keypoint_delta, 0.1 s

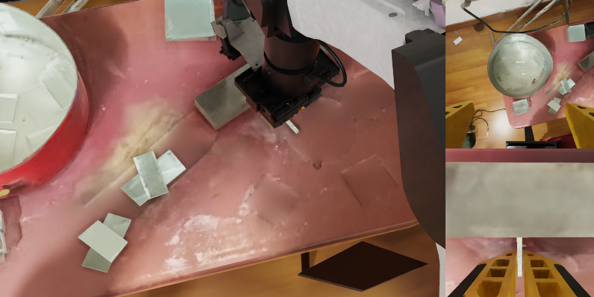R 77 686 355, 2 100 0, 79 -2 61, 4. L -271 393 274, 0 88 47, 100 0 0, 94. Camera 701, 1 91 40, 100 -1 0

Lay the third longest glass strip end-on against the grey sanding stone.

R500501500499500500492500494 L500500500
